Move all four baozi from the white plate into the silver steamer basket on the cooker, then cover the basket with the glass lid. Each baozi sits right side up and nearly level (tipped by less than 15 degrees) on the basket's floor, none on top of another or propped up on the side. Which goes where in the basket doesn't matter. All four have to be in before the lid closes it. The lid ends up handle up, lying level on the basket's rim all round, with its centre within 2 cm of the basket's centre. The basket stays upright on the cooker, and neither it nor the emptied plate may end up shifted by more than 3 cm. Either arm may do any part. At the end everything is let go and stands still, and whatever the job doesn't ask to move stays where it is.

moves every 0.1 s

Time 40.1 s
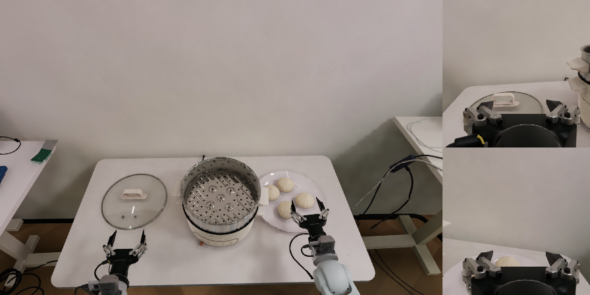C547 R577712383497515599599490505090e592682221 L421710350492525597600507506090e427677187

R499502499496501501500
R497504499493501501500
R494503498489501501500
R494505497485502502500
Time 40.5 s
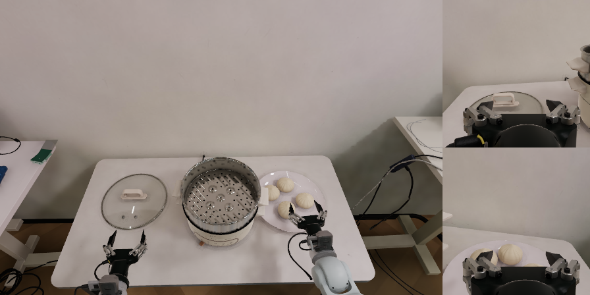C547 R576716382498527596600492504090e593682221 L421710350492525597600507506090e427677187

R493501499485502502500
R492500500485502502500
R492500500485503502500
R492499500485503502500
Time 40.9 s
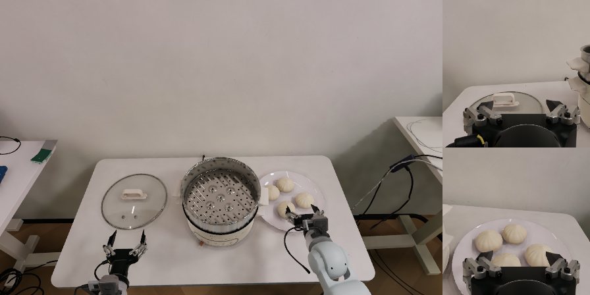C547 R573721380501553585600495501090e595682228 L421710350492525597600507506090e427677187

R491501500485502503500e521492532
R491501501485502503500e554465545
R495502501484501500500
R498501501485500498500
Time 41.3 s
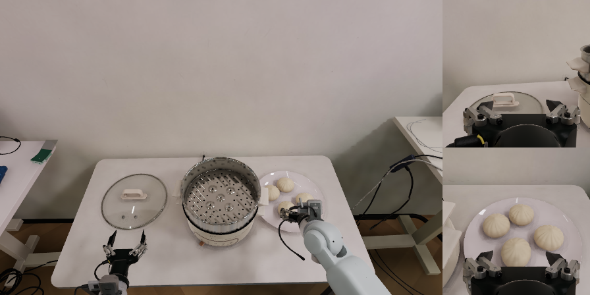C547 R568724378501572569600502497090e608673243 L421710350492525597600507506090e427677187

R501498503491500498500e529467536
R502498503493500498500e521472530
R500502501491501500500
R500502502490501500500
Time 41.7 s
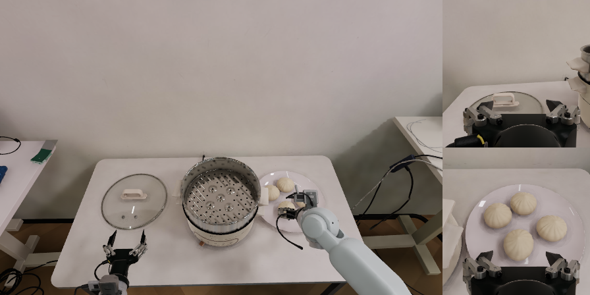C547 R567726377501581558600502496090e616663256 L421710350492525597600507506090e427677187

R501499503495501499500e511478524
R502498504496501499500e508482520
R501502500492501500500
R502499502495501500500
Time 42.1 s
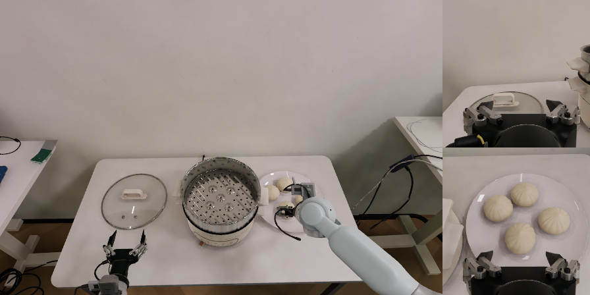C547 R566728377501586550600502495090e618657264 L421710350492525597600507506090e427677187

R502497504
R502500501
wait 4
R502510507
R502521513
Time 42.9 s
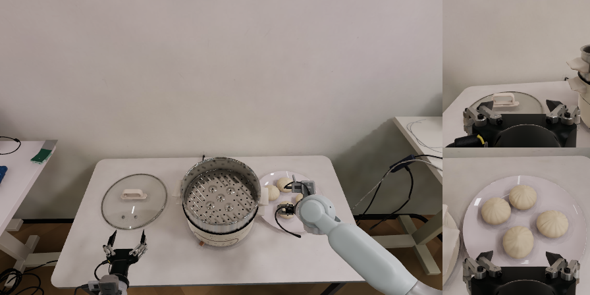C547 R567728379502586550600501495090e618657265 L421710350492525597600507506090e427677187

R500529515e495501515
R499527515e496497517
R502521514
R501517512
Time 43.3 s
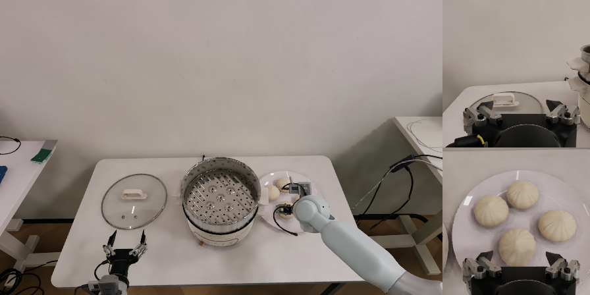C547 R568739385502586550600501494090e615657271 L421710350492525597600507506090e427677187

R498513508e499494512
R498511506e502489513
R502508506
R503507506
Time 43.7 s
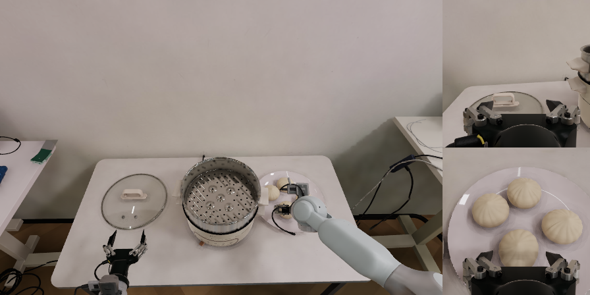C547 R568743387502587550600501494090e615656275 L421710350492525597600507506090e427677187

R501506505
R498506504e501491510
R498507504e502489512
R502505505
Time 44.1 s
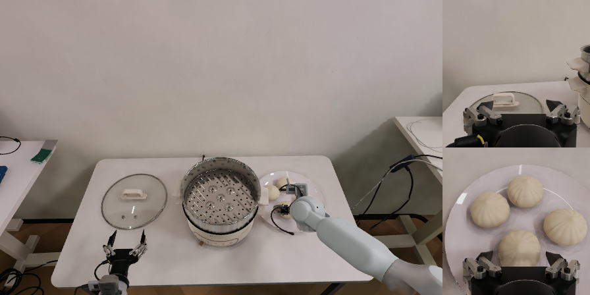C547 R568746389502587550600501494090e615654278 L421710350492525597600507506090e427677187

R502503504
R499502502
R497501500e501496504
R497500500e501496503
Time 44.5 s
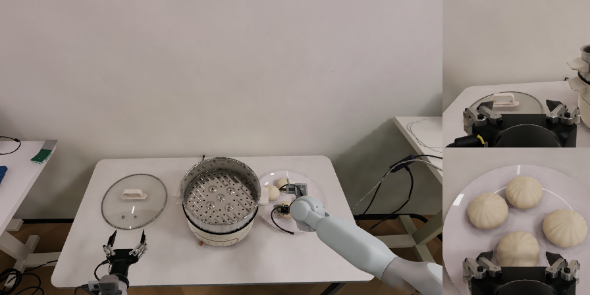C547 R568747389502587550600501494090e615653279 L421710350492525597600507506090e427677187

hold
hold
hold
hold
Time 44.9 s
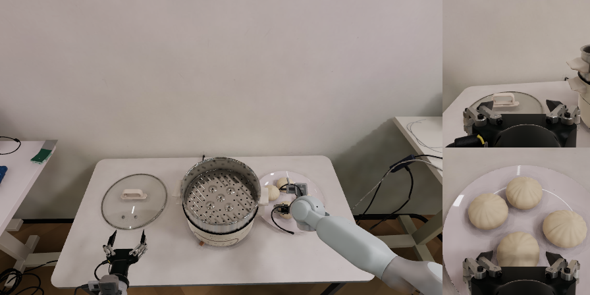C547 R568746390502587550600501494090e615653279 L421710350492525597600507506090e427677187

R500500500500499500460
R500500500500500500460
R501500500500500499470
R500500500500500500488
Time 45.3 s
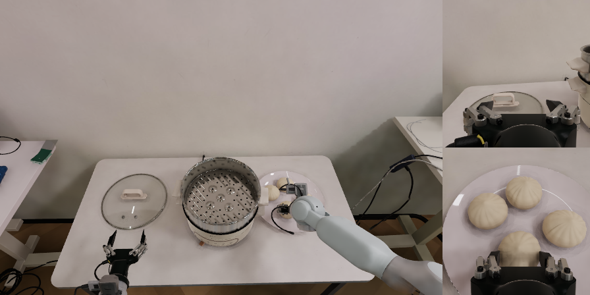C547 R568746390502587550600501495063e615652279 L421710350492525597600507506090e427677187

R499500500500500500488
R499500500500500500488
R500488500
R499476500
R500457503501499500490
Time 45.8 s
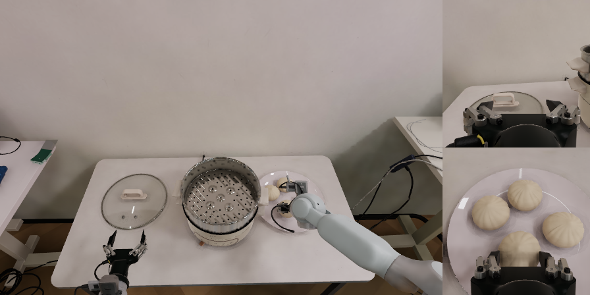C547 R567741389502587549600501495063e616650279 L421710350492525597600507506090e427677187

R500446504e513473500
R497438506502498500490e513470503
R495437506502497499490
R491438506502498500490
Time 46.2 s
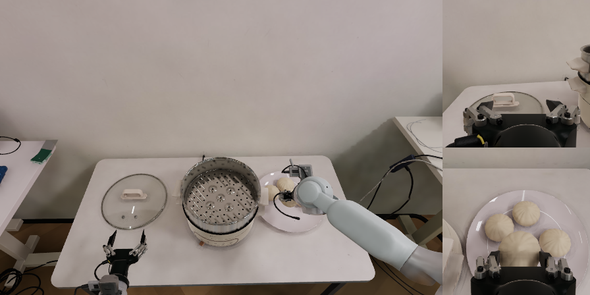C547 R565719389500587549600501498063e620641280 L421710350492525597600507506090e427677187

R487438507502498500490
R480440508502497500490e501475515
R475442510502497500490e499467521
R468449512502496499490
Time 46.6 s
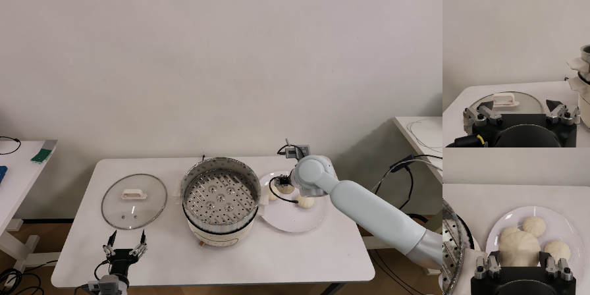C547 R558701390499587549600501501063e620633285 L421710350492525597600507506090e427677187

R458455514502496500490
R453471512501496501490
R457483511501497500490e482486531
R461489510501498500490e483482529
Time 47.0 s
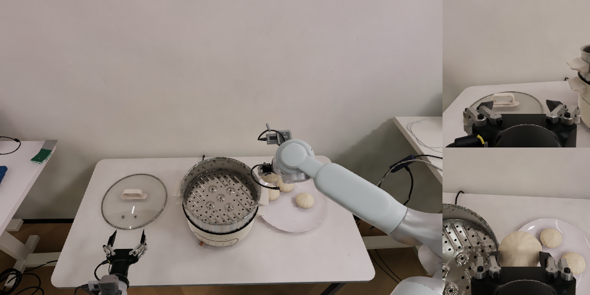C547 R541689394497587550600501505063e613629297 L421710350492525597600507506090e427677187

R476491507
R475494507501498500490
R470499507
R460500508500498500490e478486527
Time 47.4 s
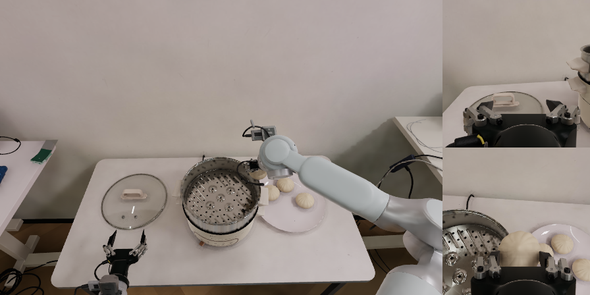C547 R532687396496586550600501506062e608627304 L421710350492525597600507506090e427677187

R472500505e485479520
R476497507
R471497509500499500490
R460499508500497500490
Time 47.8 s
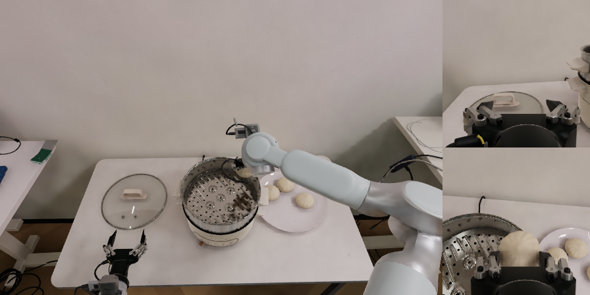C547 R518687399495586550600501508062e600622312 L421710350492525597600507506090e427677187

R473499505e482486516
R474502505e481484516
R472502509500499499490
R462503508
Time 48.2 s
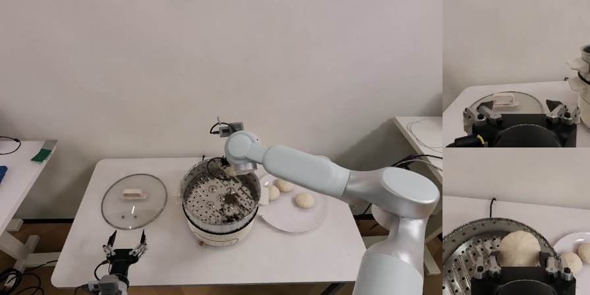C547 R507688401494587550599501510062e592618319 L421710350492525597600507506090e427677187

R474502505
R479513503500498500490
R480524504e482500510
R478528502e480501511
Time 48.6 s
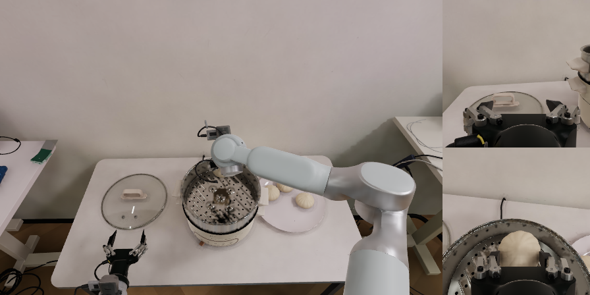C547 R498694402493587550599501512062e584620323 L421710350492525597600507506090e427677187

R487526502
R493526502
R498528500
R498522500
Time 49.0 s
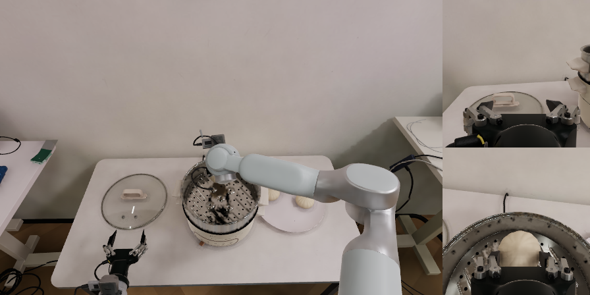C547 R495703403493586550599501512062e580622324 L421710350492525597600507506090e427677187

R498514500
R499511499
R499510500e498499501
R500511500e498498501
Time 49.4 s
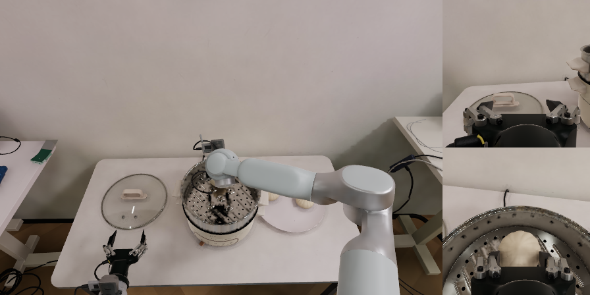C547 R495707403493587550599501512062e580624325 L421710350492525597600507506090e427677187

R501508501
R500507501
R500508501
R499509499
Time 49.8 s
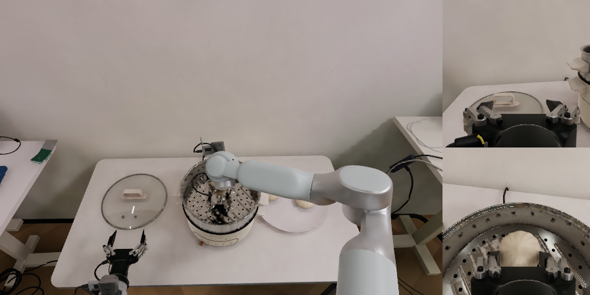C547 R495711403493587550599501512062e579624325 L421710350492525597600507506090e427677187

R500506500
R500503500
hold
hold
hold
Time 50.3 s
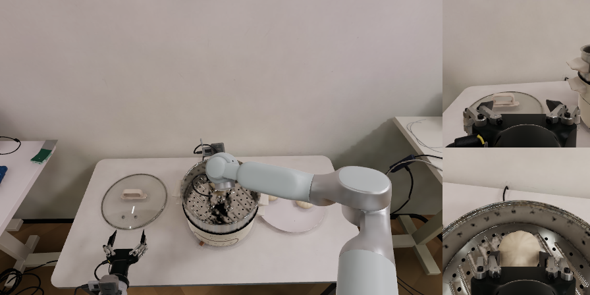C547 R495712403494587550599501512062e579625325 L421710350492525597600507506090e427677187

R500500500500500500528
R500499500500500500528
R500497500500500500522
R500495500500500500506
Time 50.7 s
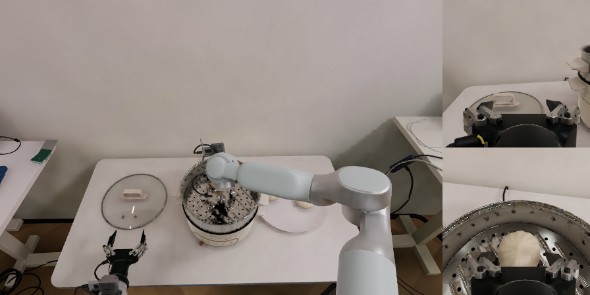C547 R495711403494587550599500512089e579624325 L421710350492525597600507506090e427677187

R500484500
R499473500
R503457502
R508447501
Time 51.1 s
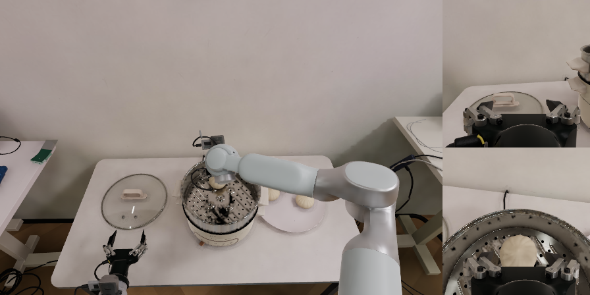C547 R496701402494587549599500512089e581620324 L421710350492525597600507506090e427677187

R521456501502502501500
R531472499502503501500
R537484496500504500500
R538489496500504500500
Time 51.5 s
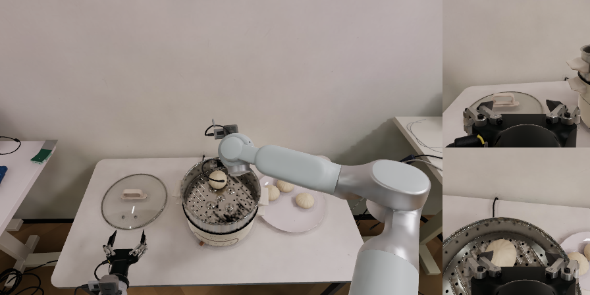C547 R507690401495587550600501508089e590615320 L421710350492525597600507506090e427677187

R538494496500503500500
R540498495500503500500
R527499497
R527499496500503500500e516492487
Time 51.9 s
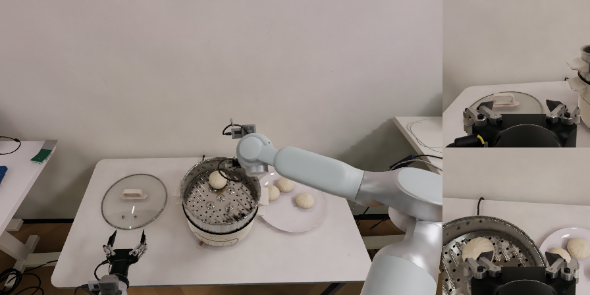C547 R519690400497587550600501505089e599614314 L421710350492525597600507506090e427677187

R531499495500503500500e519491484
R540498495500504499500
R527498497
R527500497500502500500
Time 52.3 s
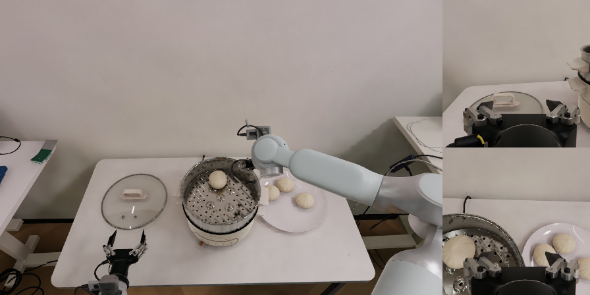C547 R530690399499587550600500501089e605612309 L421710350492525597600507506090e427677187

R532501495500503500500
R541502494500504500500
R526501496
R526505496500503500500
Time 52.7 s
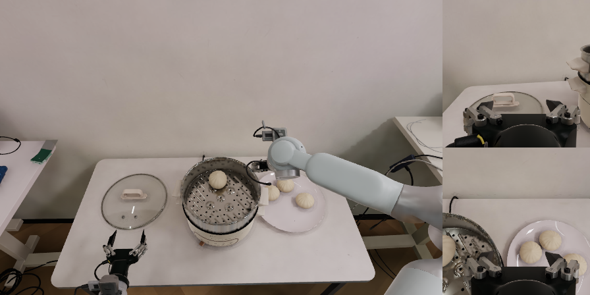C547 R542690398501586550600501498089e612612302 L421710350492525597600507506090e427677187

R530509495500503500500
R538513493500504500500e516498479
R526509495500503500500e510495486
R524510496500503500500
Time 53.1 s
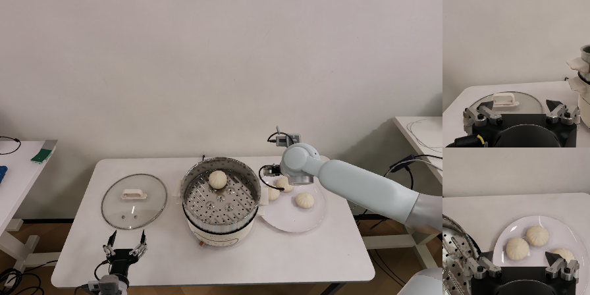C547 R553695396502586550600501494089e616612296 L421710350492525597600507506090e427677187

R526514497500503500500
R534521494499504500500
R524515495
R522518496500503499500
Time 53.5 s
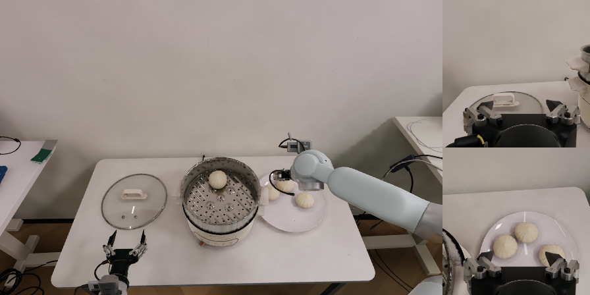C547 R562700395504587550600501490089e619613292 L421710350492525597600507506090e427677187

R522523497500503500500
R528531493499503500500
R521520495
R519521495499503500500
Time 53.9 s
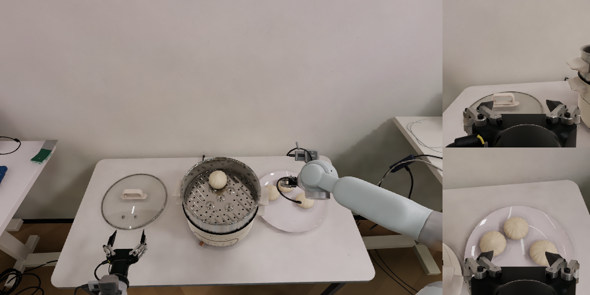C547 R570709394505586550599501487089e621615289 L421710350492525597600507506090e427677187

R520524497500503500500
R526531495499504499500
R518522495
R517520496
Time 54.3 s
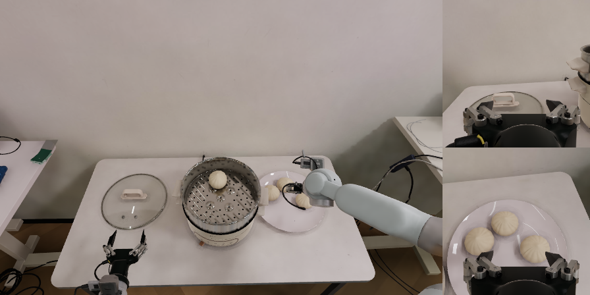C547 R577718394507586550599501484089e621618288 L421710350492525597600507506090e427677187

R517520497500502500500
R521523495499503500500
R516519496499502500500
R513513497
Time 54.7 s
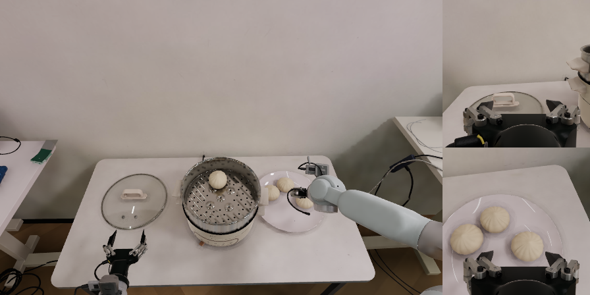C547 R583726393508587549598501482089e622619287 L421710350492525597600507506090e427677187

R510510498500502500500
R508509498
R508508498
R507507498
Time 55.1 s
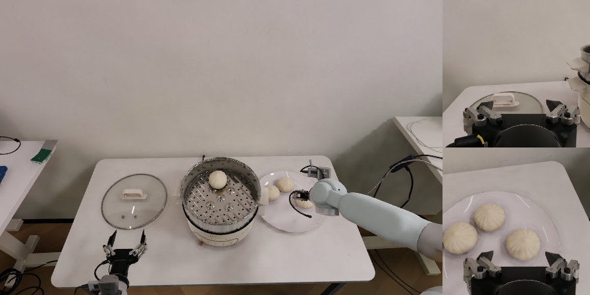C547 R585729392509587549598501481089e622620287 L421710350492525597600507506090e427677187

R507506499
R507507498500501499500
R507507498
R505505498
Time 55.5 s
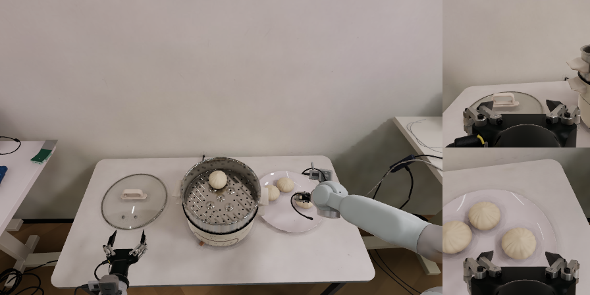C547 R588731392510586549598500480089e622621286 L421710350492525597600507506090e427677187

R502502500
hold
hold
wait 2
R501508505
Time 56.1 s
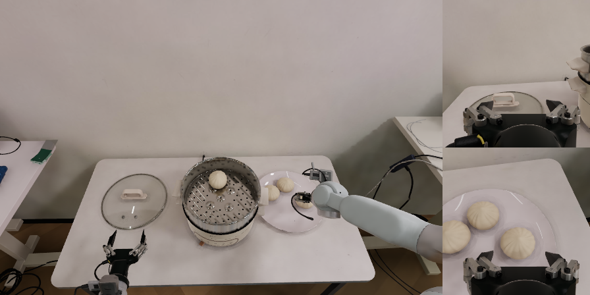C547 R588732392510586550598501480089e621621287 L421710350492525597600507506090e427677187

R502516510
R503522511
R502521510
R502518509
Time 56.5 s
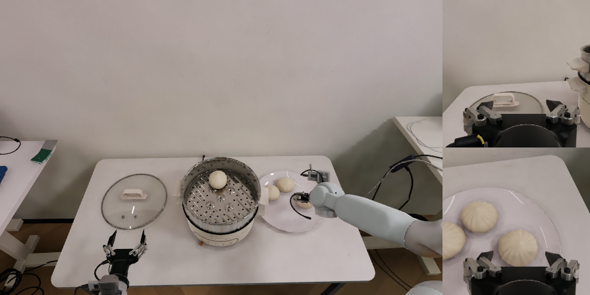C547 R589739397510586550598501480089e618624291 L421710350492525597600507506090e427677187

R501515508
R501510505
R500508504
R501507504
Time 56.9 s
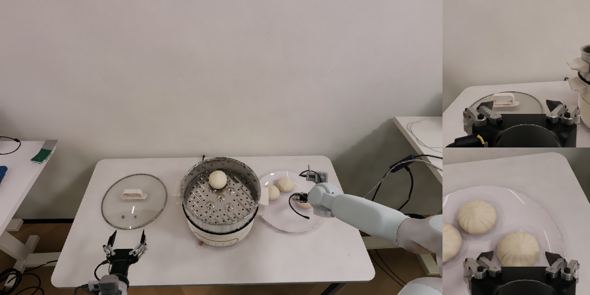C547 R589743399510586549598501480089e616626294 L421710350492525597600507506090e427677187

R501507504
R501507503
R500507504
R500507504
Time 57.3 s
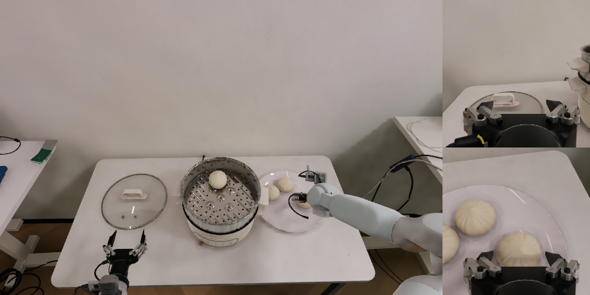C547 R590745401510586549598501480089e615628296 L421710350492525597600507506090e427677187

R501505502
R501502500e500505498
hold
hold
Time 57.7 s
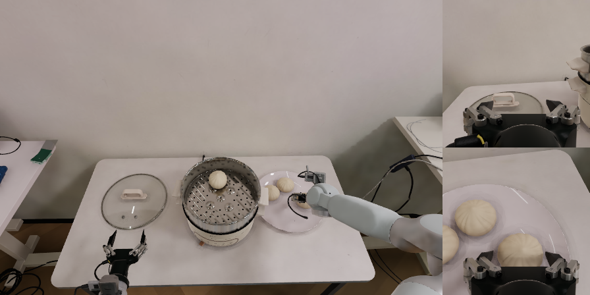C547 R589746401509586550598501480089e614629296 L421710350492525597600507506090e427677187

hold
hold
hold
hold
